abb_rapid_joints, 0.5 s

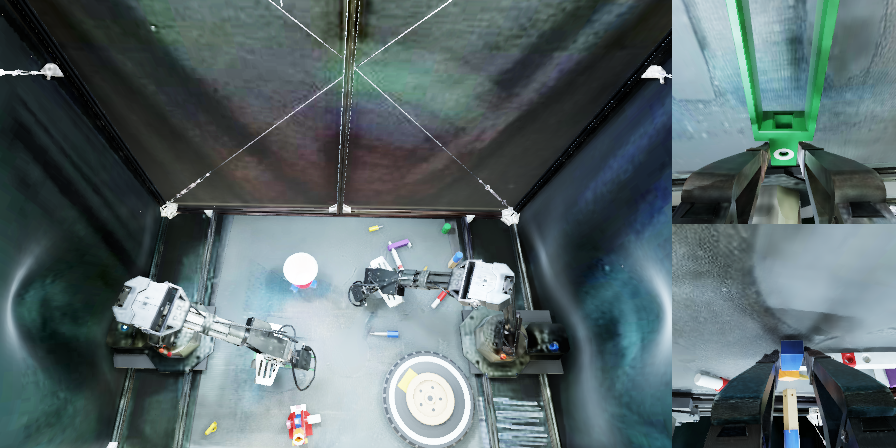R joints -20 24 16 -20 74 -29, 176 -195 19, 18 -47 -86, 94 35 1, 18. L joints -13 6 27 -2 79 -6, -60 227 77, 5 39 -92, -99 12 0, 19. Camera -213 27 1238, 44 -1 -90, 1 -100 2
T_ROB_R: MoveAbsJ [-20.1,23.6,16.2,-19.7,73.9,-29.2], vmax, fine, tool0;
T_ROB_R: g_MoveTo 17.7;
T_ROB_L: MoveAbsJ [-12.6,6.4,27.4,-1.9,79.0,-6.1], vmax, fine, tool0;
T_ROB_L: g_MoveTo 19.3;

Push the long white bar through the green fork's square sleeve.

T_ROB_R: MoveAbsJ [-16.8,20.9,20.3,-18.1,72.9,-27.0], vmax, fine, tool0;
T_ROB_R: g_MoveTo 0.0;
T_ROB_L: MoveAbsJ [-10.8,26.8,4.2,-3.9,81.0,-10.7], vmax, fine, tool0;
T_ROB_L: g_MoveTo 0.0;
